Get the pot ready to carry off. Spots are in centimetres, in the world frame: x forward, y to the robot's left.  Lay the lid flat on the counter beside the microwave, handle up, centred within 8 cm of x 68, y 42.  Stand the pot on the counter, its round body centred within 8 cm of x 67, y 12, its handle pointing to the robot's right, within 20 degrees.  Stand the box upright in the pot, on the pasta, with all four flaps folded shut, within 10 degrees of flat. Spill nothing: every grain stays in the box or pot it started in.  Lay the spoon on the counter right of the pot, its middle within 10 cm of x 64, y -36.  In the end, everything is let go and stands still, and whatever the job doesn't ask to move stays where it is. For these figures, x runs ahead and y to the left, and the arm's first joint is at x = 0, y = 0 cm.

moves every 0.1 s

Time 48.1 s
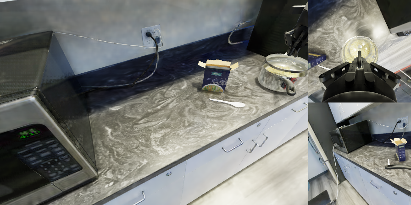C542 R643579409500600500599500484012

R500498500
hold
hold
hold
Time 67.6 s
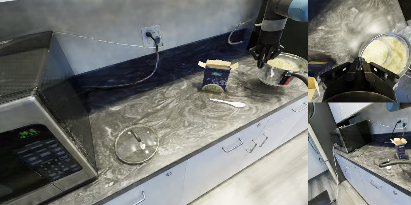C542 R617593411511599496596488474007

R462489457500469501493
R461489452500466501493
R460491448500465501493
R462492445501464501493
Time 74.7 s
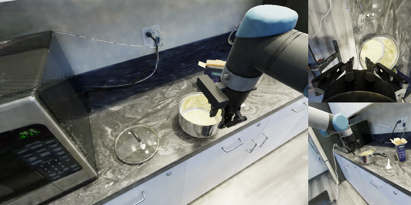C542 R541592332496599512470487595038

R500488498
R499493499
R499498499
R500498499
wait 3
R501499504499500501500
R506499515496503504500
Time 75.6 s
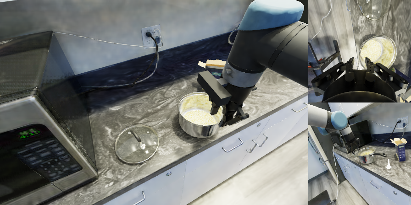C542 R541589332496599512470487595038

R513499532493506509500
R523498549490510515500
R532496562489512520500
R542491573489514524500
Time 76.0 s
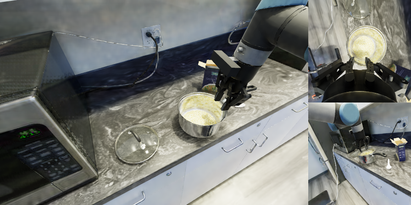C542 R550588350477597502485495599038

R552485579491516526500
R562479582494517528500
R570475579497517528500
R574473573500516526500
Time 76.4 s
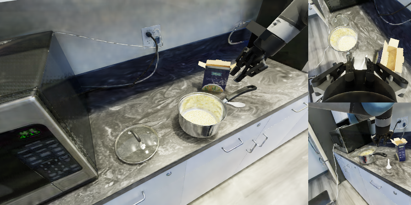C542 R572580379445583504506500600038

R570474561501514522500
R559478546502511517500
R540486529502507511500
R519495513501504505500
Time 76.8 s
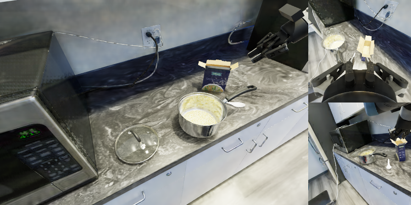C542 R590572393431571513519500598038

R506501504
R501502501
R501502501
R501502501
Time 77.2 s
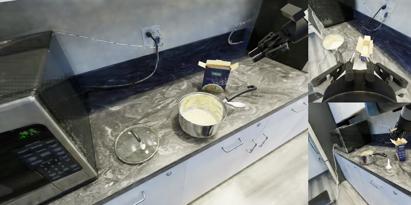C542 R591572394430570514520500598038

hold
hold
hold
hold
R499505503500500500462
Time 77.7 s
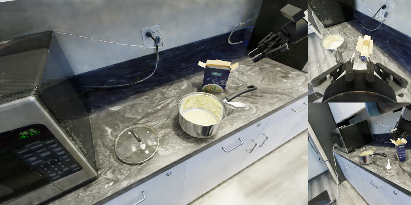C542 R592572395430570514520500598037

R498510505500500500462
R497514507500500500463
R497514507500500500479
R496515507500500500495
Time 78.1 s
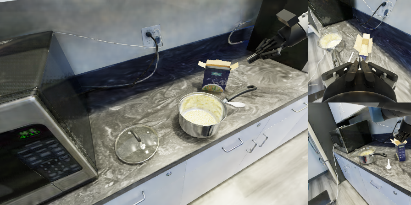C542 R591577397430570514520500598001

R496514507
R495514507
R495514506
R495515507
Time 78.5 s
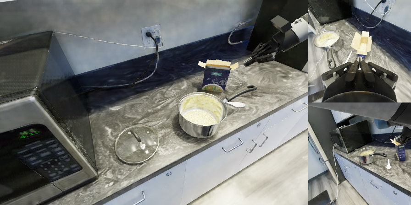C542 R590582400430570514520500598001

R495514507
R495514507
R490509506
R486504506
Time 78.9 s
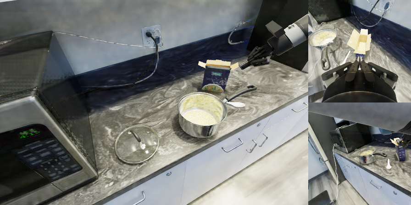C542 R588587402430570514520500598001

R488500503
R489497503500498499499
R488494502500496499499
R484491503500494500499
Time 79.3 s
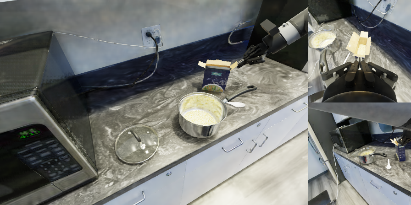C542 R584585404430571512517500598001

R484492503500494500499
R484492503500494500499
R489495502500496500499
R490498501500497500499
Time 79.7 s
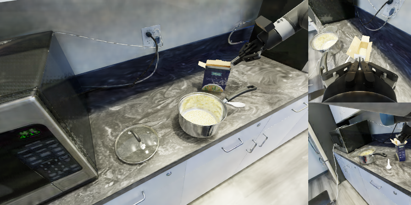C542 R580583405430571508511500599001

R489500501500497500499
R486500502500497500499
R487500502500497500499
R488500502499497500499
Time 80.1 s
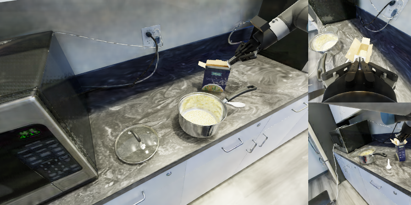C542 R576582406429571506508500600001

R489500502499497500499
R490500501
R491500501500498500499
R492500500
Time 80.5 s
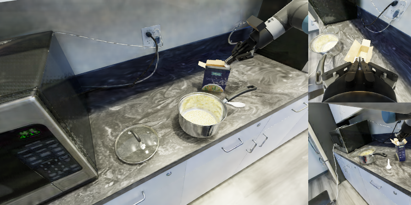C542 R573582407429571504506500600001

R492500501500497500499
R492500500
R493500501
R494500500
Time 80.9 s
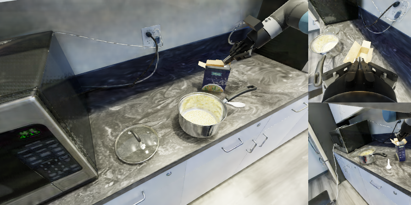C542 R572582407429571502504500600001

R494500500500499500499
R495502500
R497503500
R498503500
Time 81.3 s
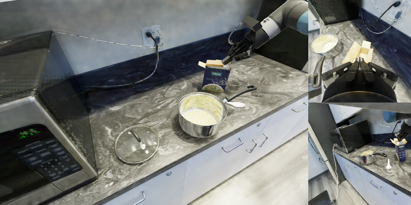C542 R571583407429571502503500600001

R498503500
R498503500
R499503500
R499503500
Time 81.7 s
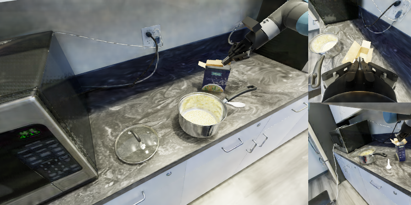C542 R571583408429571502503500600001

R499504500
R499504500
R499504500
R499504499
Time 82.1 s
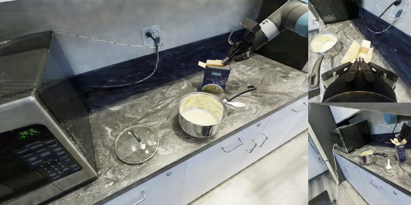C542 R571584408429571502503500600001

R499504499
R499503499
R499502499
R499502499
R499501499
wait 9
R499496501500495500499
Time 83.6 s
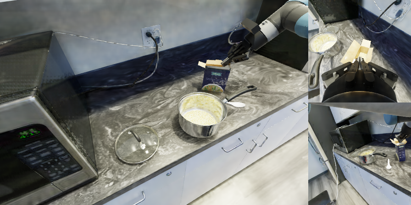C542 R571585408429571502502500600001

R499490503500490499499
R501489508500488499499
R505492512500490499499
R507495514501491500499
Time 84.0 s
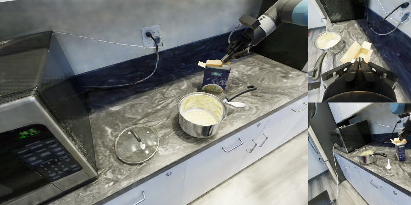C542 R571582410430571492489501599001

R508495513501493500499
R508494514501493500499
R509493515500493500499
R510493516501491500499
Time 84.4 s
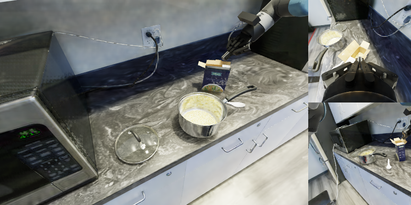C542 R573581415431571485479501598001

R510494514501493500499
R506500514501492500499
R502504514500491500499
R500508514500489500499
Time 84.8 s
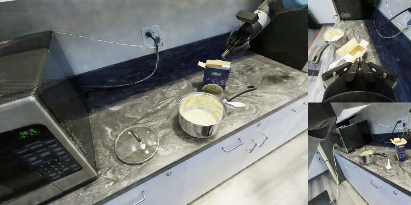C542 R574581419433571477468501595001

R499508514501489500499
R500505509501493500499
R499507505501497500499
R498510501
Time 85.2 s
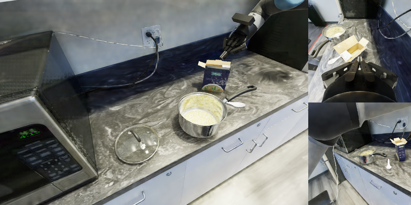C542 R574585422435571472461500592001

R496514502
R496514501
R497510501
R497501497
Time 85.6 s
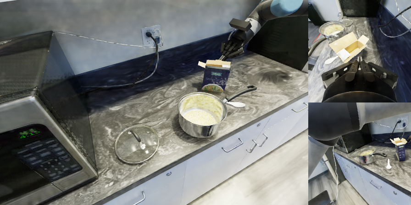C542 R572589422435571472461500592001

R495493493
R494490491
R494488491501502500499
R495486491501503500499
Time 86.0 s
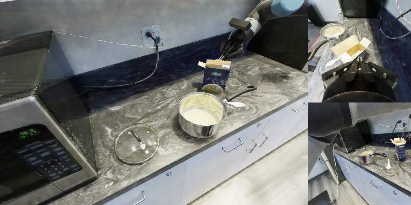C542 R570587418435571472461500592001

R494484490501504500499
R494484490501504500499
R495487493501503500499
R495490495501504500499
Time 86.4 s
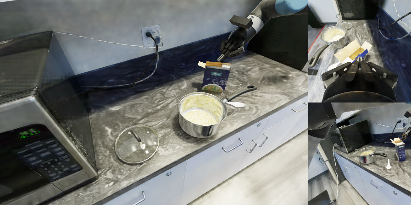C542 R568584415434571475465500594001

R494493496501505500499
R494494495501506500499
R494494496501505500499
R495494496501504500499
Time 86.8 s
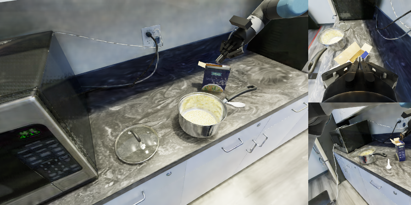C542 R566584413432571479471500596001

R495494496501504500499
R496494497501504500499
R496494498501503500499
R496494498501503500499
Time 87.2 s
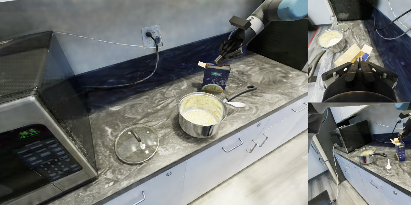C542 R564584412432571482475500597001

R496494498
R498494499
R499496500501502501499
R500497500500504501499
